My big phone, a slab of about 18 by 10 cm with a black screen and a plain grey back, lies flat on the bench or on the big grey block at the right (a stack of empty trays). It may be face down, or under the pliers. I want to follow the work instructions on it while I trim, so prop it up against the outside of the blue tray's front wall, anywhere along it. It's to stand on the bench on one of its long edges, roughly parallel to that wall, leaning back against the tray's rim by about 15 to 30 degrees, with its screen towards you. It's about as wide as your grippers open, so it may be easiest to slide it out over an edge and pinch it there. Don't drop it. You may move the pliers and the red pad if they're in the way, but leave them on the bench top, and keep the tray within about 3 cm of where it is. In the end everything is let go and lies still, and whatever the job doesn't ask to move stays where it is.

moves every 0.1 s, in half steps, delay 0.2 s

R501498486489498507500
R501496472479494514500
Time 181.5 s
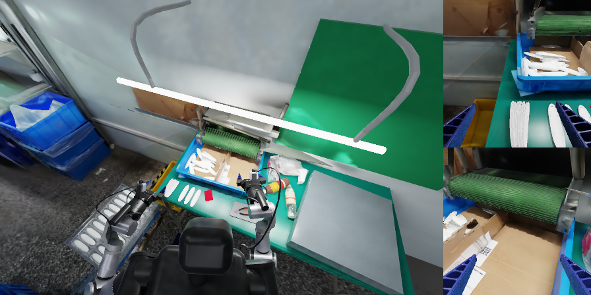C550 R544731394488527596599502512104e557752282 L412732376530525592595498469103e382740253

R511490451470494521500e558466532
R515500434459496528500e568456537
R520498440455502529500
R517500448449508531500
R514504462449518531500e566432540
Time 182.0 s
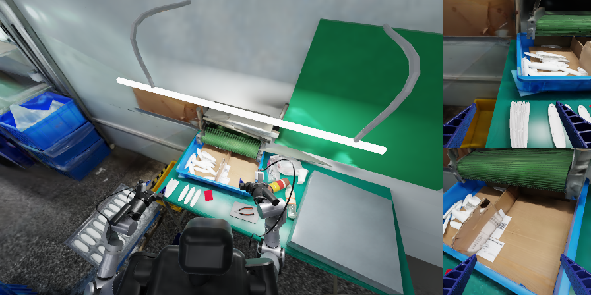C550 R545733380475553581595529511104e569743289 L412732376530525592595498469103e382740253

R513506473451526529500e598418514
R512520475450532521500
R508524479451536517500
R501530474455542513500e545432510
R503532470457548508500e539434508
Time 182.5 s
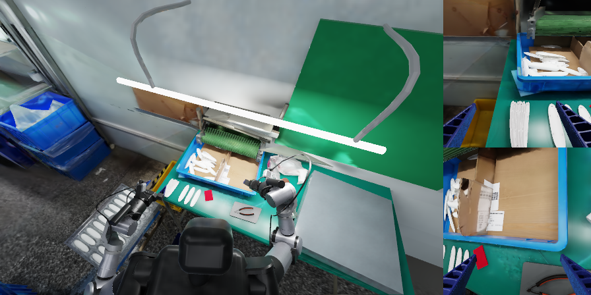C550 R547735373474577558583549473104e582728297 L412732376530525592595498469103e382740253

R498538462458548504500
R498538458460550502500
R495542448464550498500e519446508
R496544444465552493500e515448509
R496544442467550491500
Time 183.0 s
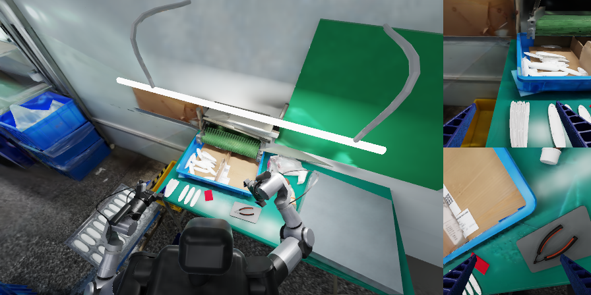C550 R547745363489594533554534423104e590713300 L412732376530525592595498469103e382740253

R496542444469548491500
R497536452475542492500
R498530464479536492500
R500520478485524493500e497476510
R501512490489516495500e499474508
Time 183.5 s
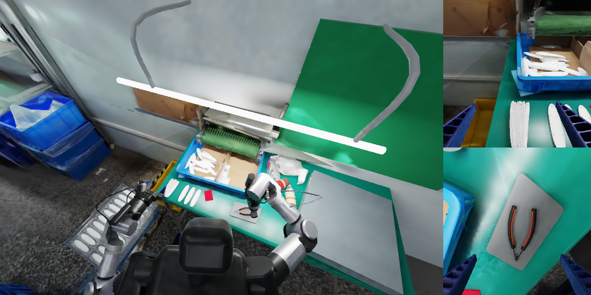C550 R545755349504600507514507401104e591705303 L412732376530525592595498469103e382740253

R504506498496508496500
hold
hold
hold
hold
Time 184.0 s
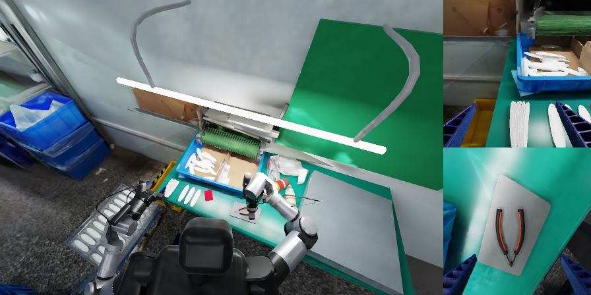C550 R545758347507600500504500400104e590702305 L412732376530525592595498469103e382740253

R501516510500502500478
R502534520500502500478
R499552512498502500477
R500562504498502500487e506498495
R500554500498500500494e508488495
R506540499
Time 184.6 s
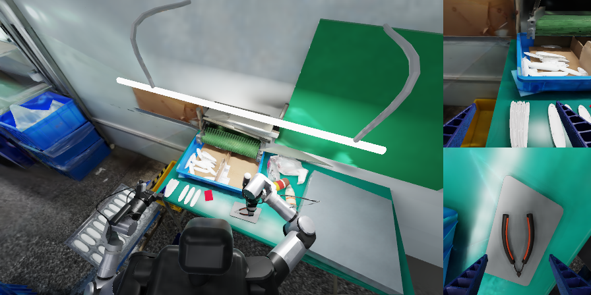C550 R545765350507600501503501400074e589704305 L412732376530525592595498469103e382740253

R500532500
R500528496
R498516496500500500466e502492500
R500506498500500500466e502488500
R502500500500498500480
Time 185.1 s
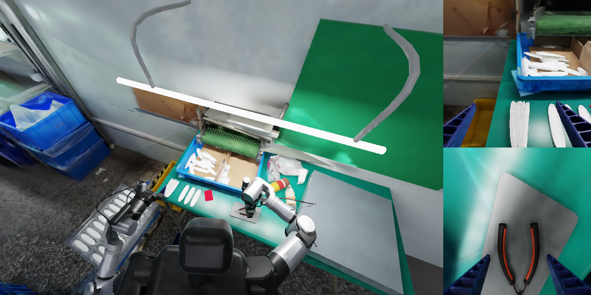C550 R546774350507600501502500400064e590704304 L412732376530525592595498469103e382740253

R500500498498500500492
R500500498498500500492
R500500500500500500492
hold
hold
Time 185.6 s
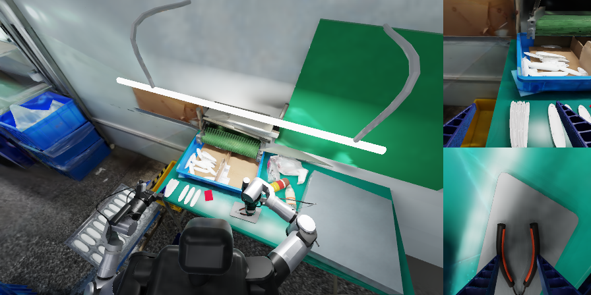C550 R546775350507600500503500400047e590702304 L412732376530525592595498469103e382740253

R500490500
R500478500
R500464502
R500458502
R500474504e504472502
R500492504e504478502
hold
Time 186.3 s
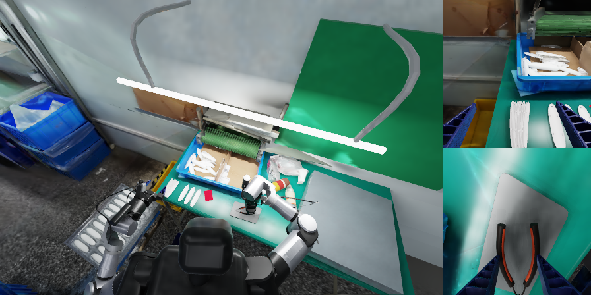C550 R545768350507600500503500400047e591700305 L412732376530525592595498469103e382740253

hold
hold
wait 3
R479498506
R455498511
R420508520
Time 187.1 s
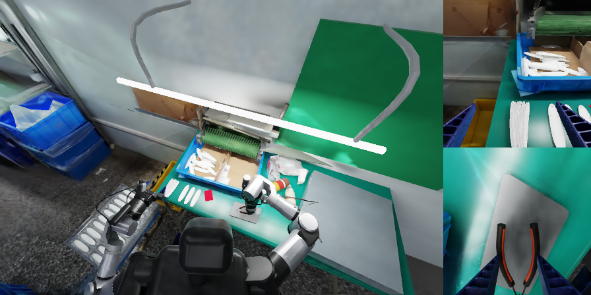C550 R545768350507600500502500400047e589698306 L412732376530525592595498469103e382740253

R402516526
R390514523e421504556
R392508523e415494551
R408506521
R421508518
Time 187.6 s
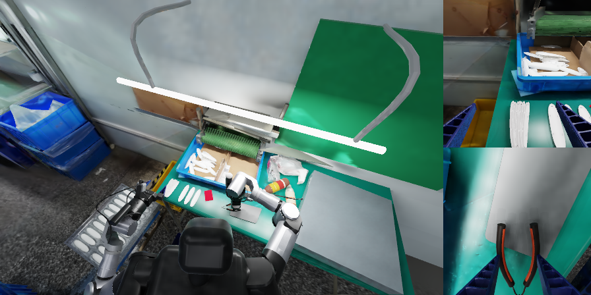C550 R522770356507600500502500400047e575700317 L412732376530525592595498469103e382740253

R451516511
R473524507
R490530503e490498503
R496532498e498498500
R504516500500500500521
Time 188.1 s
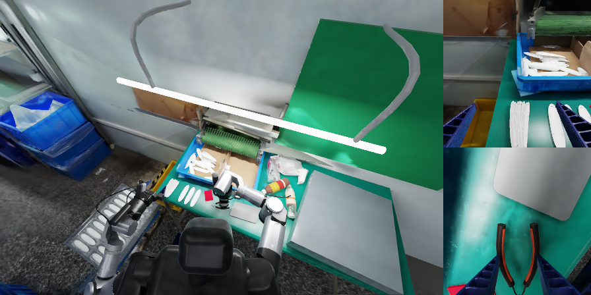C550 R508774359507600501502500400047e561701323 L412732376530525592595498469103e382740253

R502504500500500500521
R500502498500500500513
hold
hold
hold
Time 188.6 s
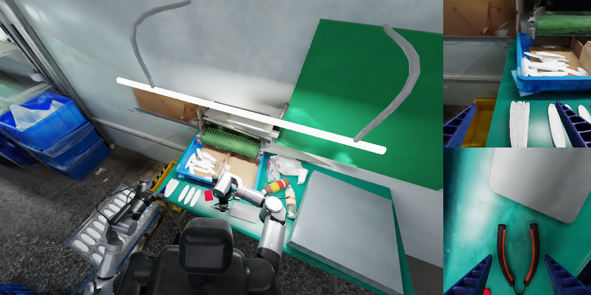C550 R507777359507600501502500400066e561701323 L412732376530525592595498469103e382740253

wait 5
R500486500
R500470500
R516452500500486502508
R534446499499474506508
R562456496499458506513
R582468494500446504509
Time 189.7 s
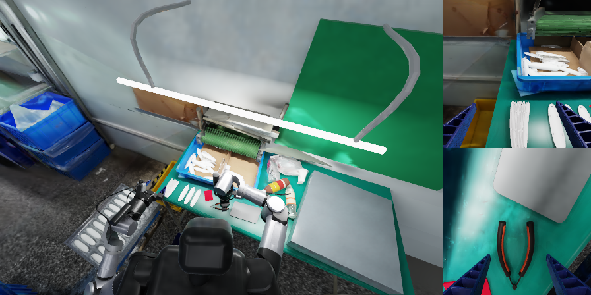C550 R511769358505600500513499401073e565697322 L412732376530525592595498469103e382740253

R586480493502442500512
R578482496504442500508e555470468
R570482499504440498511e547470471
R569480503506440495508
R562478502504442496511
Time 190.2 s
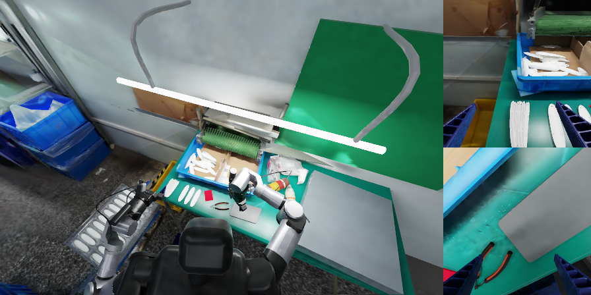C550 R531763357503600504565502424093e580691315 L412732376530525592595498469103e382740253

R562478502504444496508
R552480499502452496500
R544482496500460498500
R530492495500470500500
R520502496500482500500
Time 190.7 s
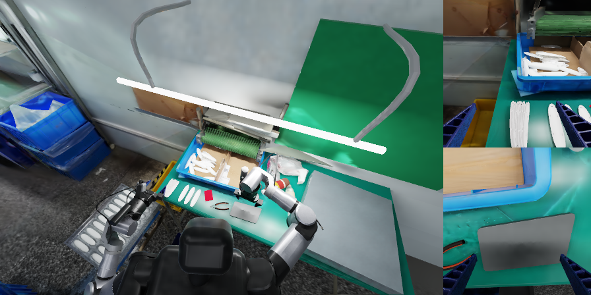C550 R544758357503600508592500461103e587687309 L412732376530525592595498469103e382740253

R508504497500492500500
hold
hold
hold
hold
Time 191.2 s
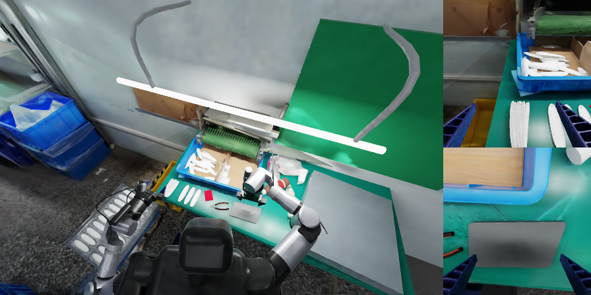C550 R547758356502600508596500473103e589687307 L412732376530525592595498469103e382740253

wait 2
R504514522496500500500
R510528541494500501500
R510554537492502501500
R507570527494502503500
R503568512
R502554502
R498540496
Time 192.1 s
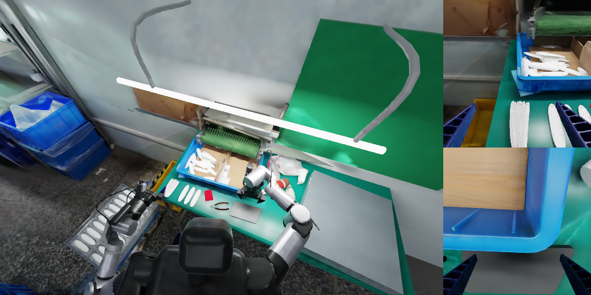C550 R549770364501600505596501473103e584693311 L412732376530525592595498469103e382740253

R499534494
R495520486
R492508477
R489502469498492500500
R487500467498486500500
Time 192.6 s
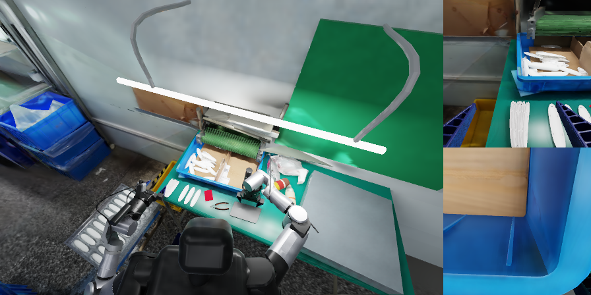C550 R548778363500600504596501472103e584697311 L412732376530525592595498469103e382740253

R481502452498480500500
R480502440498476498500
R479502436498476498500
R482502438500476500500
R488502437500474500500
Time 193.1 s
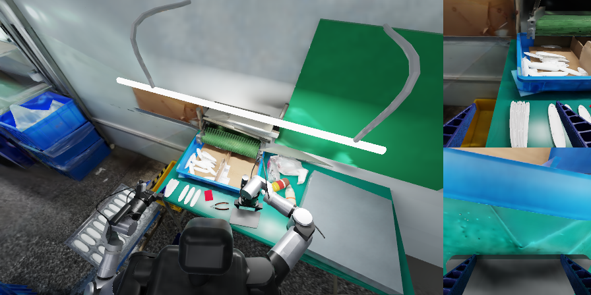C550 R544777352500600504599500487103e588696308 L412732376530525592595498469103e382740253

R489504433498474500500
R492504444498480500500e514508482
R495504452498484498500e511510485
R497500474498492500500
R499500490
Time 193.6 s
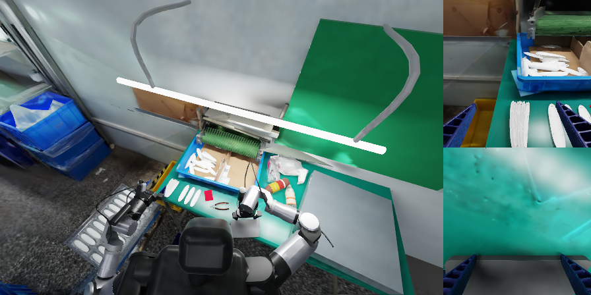C550 R541778338499600504600500508103e593695303 L412732376530525592595498469103e382740253

hold
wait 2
R501492506
R499484514
R500466516508496495500
R501454512514494495500
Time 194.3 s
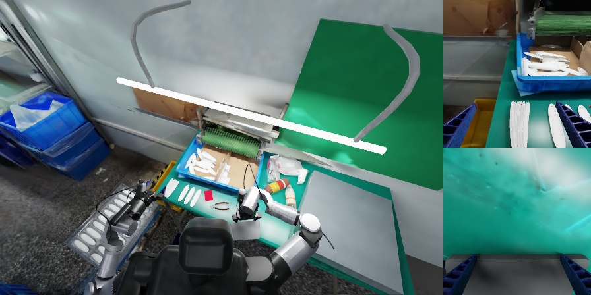C550 R541777336499600503600501510103e594695302 L412732376530525592595498469103e382740253

R522468540533486485491
R543488568552480475491
R547496566550478473490
R552498559546478473494
R552498553542480474492
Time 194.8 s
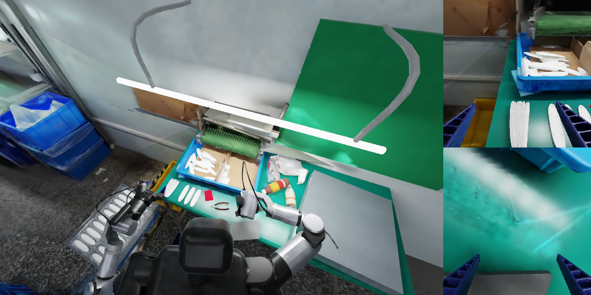C550 R548770348511594532597482518094e595691300 L412732376530525592595498469103e382740253

R550498541538480474495
R547496531534482475493e517524470
R546496521532482475495e517526468
R544492516529482473494
R543492508527484473500
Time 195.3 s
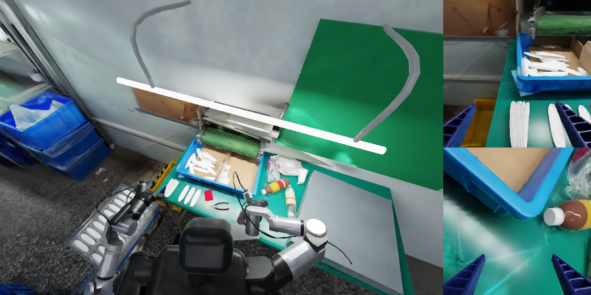C550 R563767363523566571583448522081e600695293 L412732376530525592595498469103e382740253

R538488498527482473493
R537488488525482471495
R536488476521482470493
R535486468521482470495
R529484453517480470492
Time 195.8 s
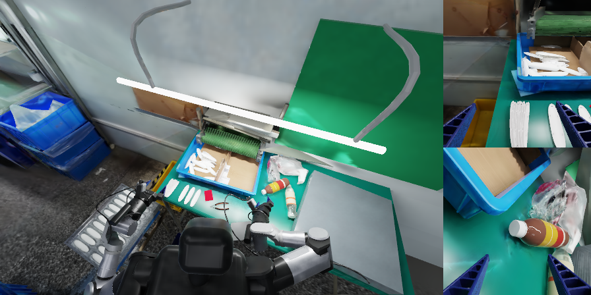C550 R571762364523540588564425517072e604697285 L412732376530525592595498469103e382740253

R524482441515478468494
R515482426511476469491
R509486415509476469494
R498492402505474471491
R489498395501472474493
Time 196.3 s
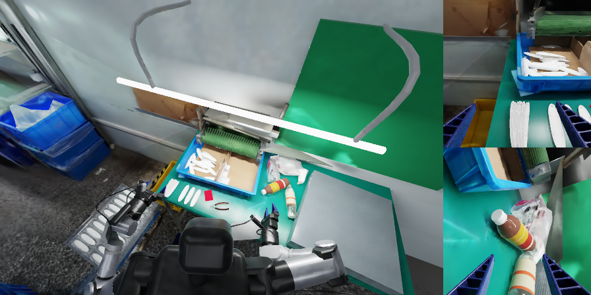C550 R577754348509517598533407513058e608694271 L412732376530525592595498469103e382740253

R475510388498470476489
R462518381498466478492e505494445
R448538385500462484492e503520447
R439554392501460486500
R425568417507460491500
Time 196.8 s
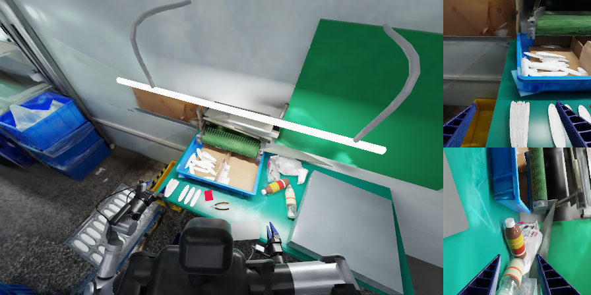C550 R569755322484515598511402517044e609692260 L412732376530525592595498469103e382740253

R421580438514460495500
R431574469518466498500e478592480
R443568492518472498500e474582484
R466546505516480498500
R477526510514484501500
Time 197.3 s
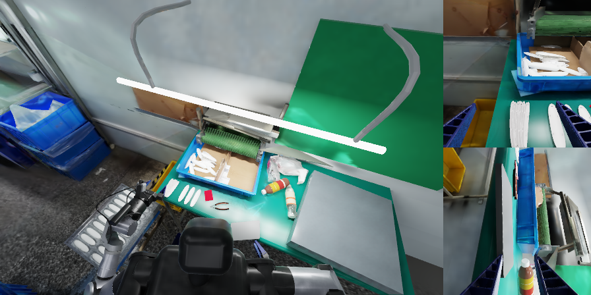C550 R550773306453507588500400508041e606710255 L412732376530525592595498469103e382740253

R489510509508492499500
R497502506
hold
hold
R489500515
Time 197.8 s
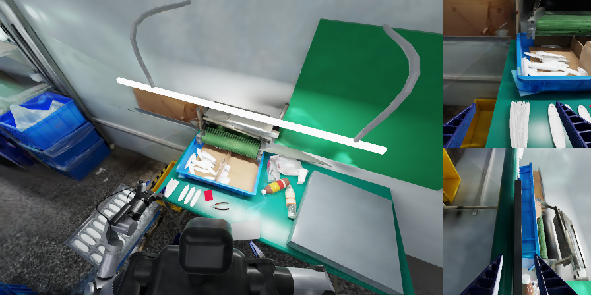C550 R546778307445501583500400501041e603718255 L412732376530525592595498469103e382740253

R479498530
R474496537502500502490
R472496539502500502490
R479498528500500502483
R486496518500500502487
R491498509500500500475
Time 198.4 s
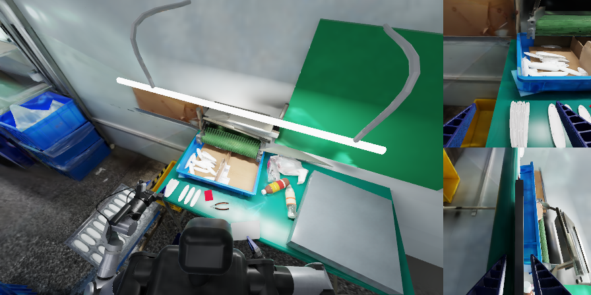C550 R541778315445501584500400501025e603719258 L412732376530525592595498469103e382740253

R494498505502498500481
R498500502502498502492
R498500500500500502492
R498498500500500500492
hold
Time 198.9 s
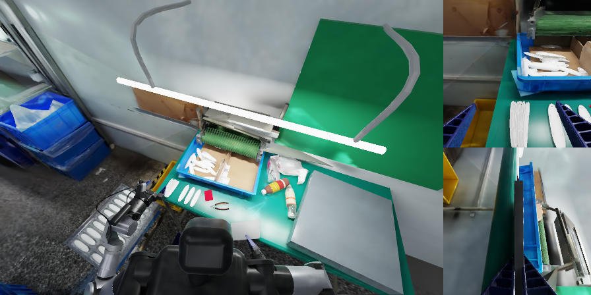C550 R540778316445500583500400500010e603720259 L412732376530525592595498469103e382740253

hold
R500492500
R500484500
R498466500
R498454500
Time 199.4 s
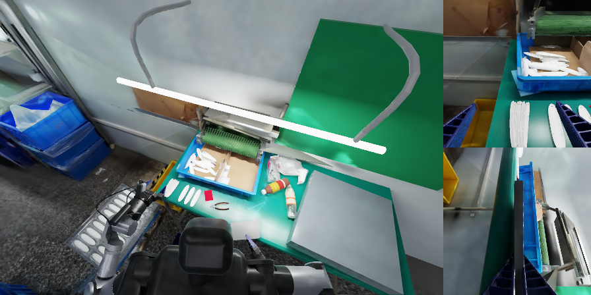C550 R540777316445501583500400500010e603718259 L412732376530525592595498469103e382740253

R498470500
R498490500
hold
hold
hold
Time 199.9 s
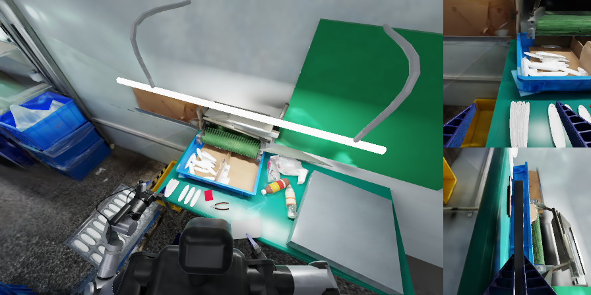C550 R540771316445500583500400500010e605714259 L412732376530525592595498469103e382740253

hold
R487486515496506504492
R475474533493512507492
R448466562489516511492
R430466583485518514492
R414464589486518518492
R414470585485516516492
R417472577485512514492
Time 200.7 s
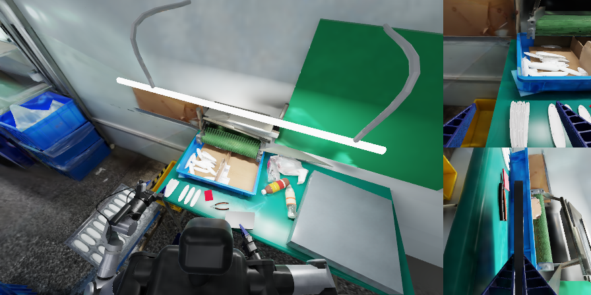C550 R528766330456507590506401511010e603718262 L412732376530525592595498469103e382740253

R425472570487510509492
R428474566487510509492
R432476565485510510492
R438478563481508508492
R442474560479506506492e436536559
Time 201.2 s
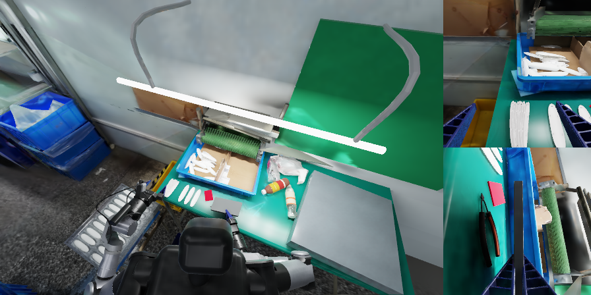C550 R509762349466519592516405525010e592733273 L412732376530525592595498469103e382740253

R449474555477506506492e438524563
R457474553475508507492
R469476547474506505492
R478476542472504505492
R495480535470504505492
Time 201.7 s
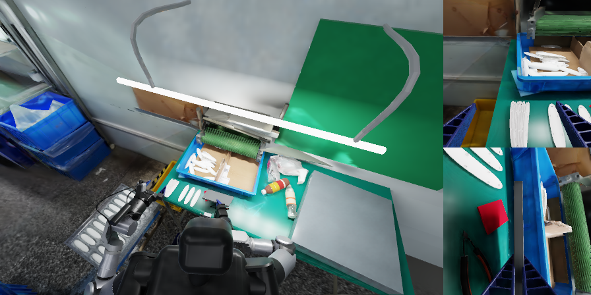C550 R496759362471541587521414547010e577739290 L412732376530525592595498469103e382740253

R501476532471504507492
R513482527468504505492
R518480522469502507492
R528482517467502507492
R536484518467504507492
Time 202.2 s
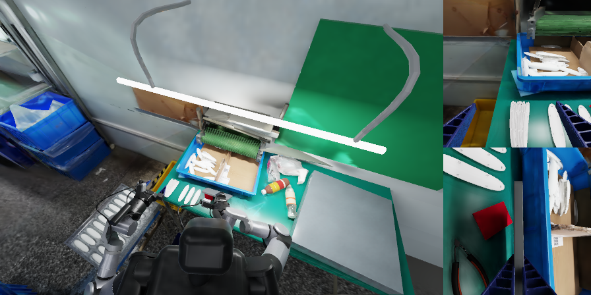C550 R496757368470565570525434571010e571732303 L412732376530525592595498469103e382740253

R542484516465504510492
R548486513463504510492
R556486512461504512492e530446515
R559488510457504514492e531442513
R565490511455504515492
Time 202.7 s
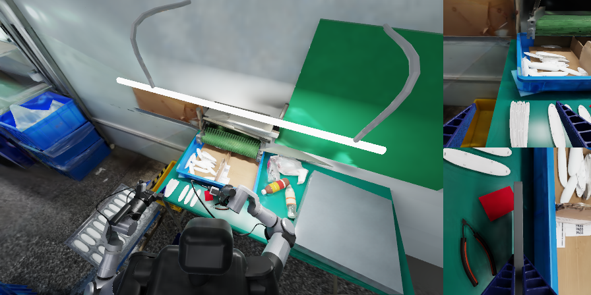C550 R506754369465583544529465589010e574723308 L412732376530525592595498469103e382740253

R565494508451502517492
R557496508457504516492
R545498510463504516492e498452520
R525502508471502513492e498454518
R519506510481504506492
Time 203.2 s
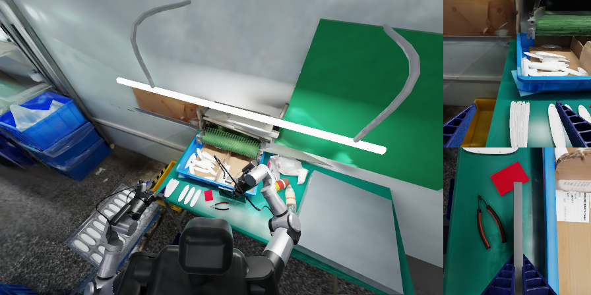C550 R521753370454588508530507595010e577712312 L412732376530525592595498469103e382740253

R504504504490502503492
hold
R494500499
R494500499
R494500499
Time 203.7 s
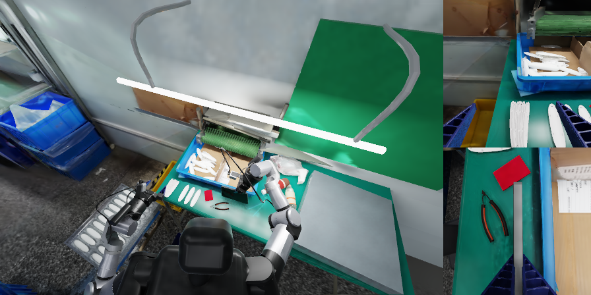C550 R524754371450587499531519593010e576706315 L412732376530525592595498469103e382740253

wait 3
R500508504
R503516508
R503524508
R503528506
R502524502e508492497
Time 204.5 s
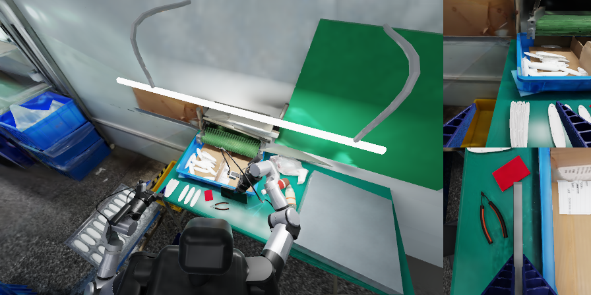C550 R524755372450586499531519593010e576707315 L412732376530525592595498469103e382740253

R504518500e512486497
R508508503
R504502502
hold
hold
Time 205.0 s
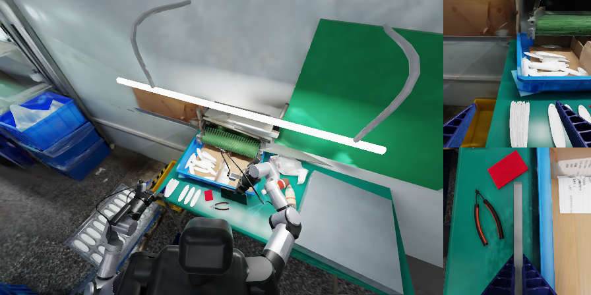C550 R524760373450586499531520593010e576706315 L412732376530525592595498469103e382740253

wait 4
R502502500500500500514
R502502500500500500509
R502500500500500500505
hold
hold
hold
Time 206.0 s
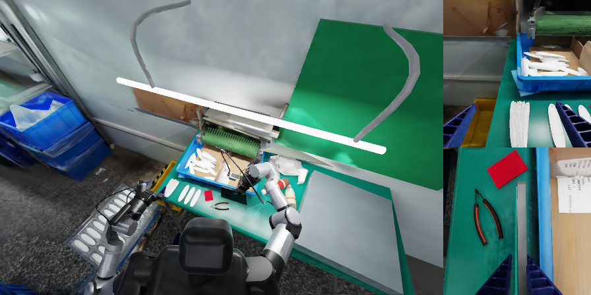C550 R524759373450586499531519593018e576706315 L412732376530525592595498469103e382740253

R500500500
R500498502
R503490508
R501482512
R500472516
R502466520e487464515
R502456522e486454518
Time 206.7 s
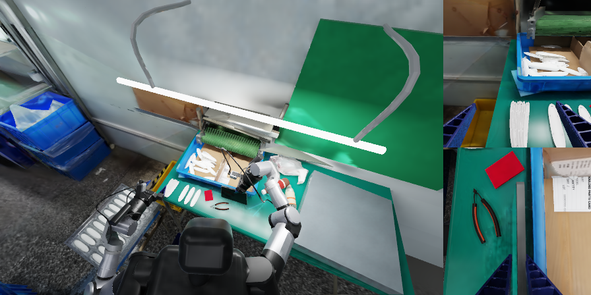C550 R525756375450587499531519593018e575703316 L412732376530525592595498469103e382740253

R508448523
R504450516
R499456508
R496476502
R496492500
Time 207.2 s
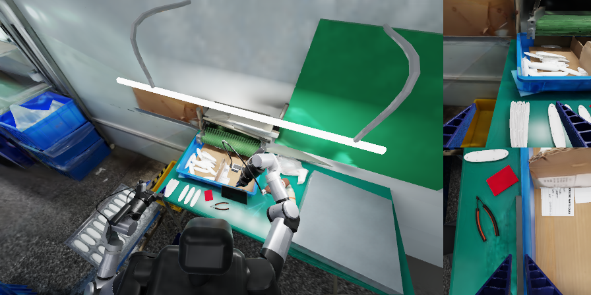C550 R527746379450587499531519593018e572695320 L412732376530525592595498469103e382740253

R496500498
R496500498
R496500498
R496500498
hold
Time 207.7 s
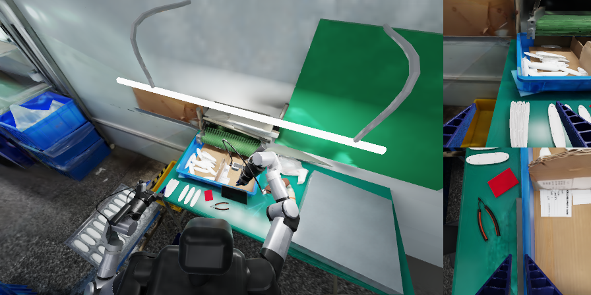C550 R527744380450587499531519593018e571693320 L412732376530525592595498469103e382740253

hold
hold
hold
hold
hold
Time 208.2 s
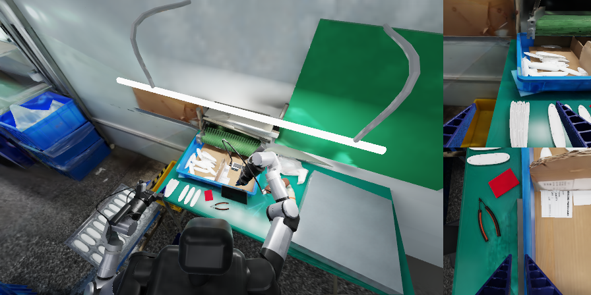C550 R526744380450586499531519593018e571693320 L412732376530525592595498469103e382740253

hold
hold
hold
hold
hold
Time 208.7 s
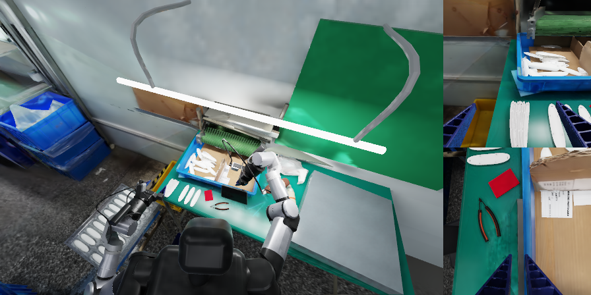C550 R526744379450586499531519593018e571693320 L412732376530525592595498469103e382740253

done
